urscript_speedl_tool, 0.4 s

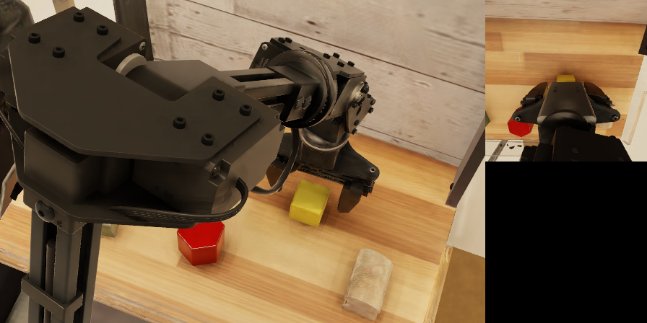R 63 595 313, 0 100 1, 94 0 -34, 55. Camera 640, 0 87 49, 100 0 0

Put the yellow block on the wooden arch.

speedl(in_tool([0.009, 0.004, 0.021, 0.00, 0.00, 0.00]), a=5)
rq_move(1)
